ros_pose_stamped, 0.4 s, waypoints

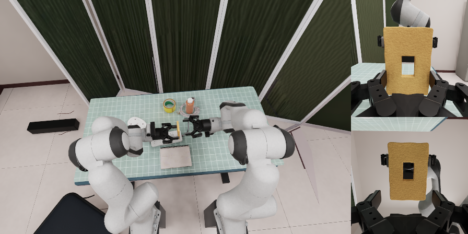R 443 2 254, -8 100 1, -100 -8 0, 85. L 436 51 202, 8 -100 -1, -100 -8 1, 67. Camera -98 39 1238, 53 2 -85, -1 -100 -3
right_pose: {position: {x: 0.4428, y: 0.0021, z: 0.2539}, orientation: {x: -0.516, y: 0.478, z: 0.522, w: 0.482}}
right_gripper: {position: 0.0850}
left_pose: {position: {x: 0.4355, y: 0.0508, z: 0.2021}, orientation: {x: 0.523, y: -0.480, z: 0.515, w: 0.481}}
left_gripper: {position: 0.0669}

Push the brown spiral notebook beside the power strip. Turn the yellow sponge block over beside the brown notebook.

right_pose: {position: {x: 0.4431, y: 0.0372, z: 0.2548}, orientation: {x: -0.518, y: 0.481, z: 0.520, w: 0.479}}
left_pose: {position: {x: 0.4355, y: 0.0509, z: 0.2021}, orientation: {x: 0.523, y: -0.481, z: 0.515, w: 0.480}}
left_gripper: {position: 0.0274}
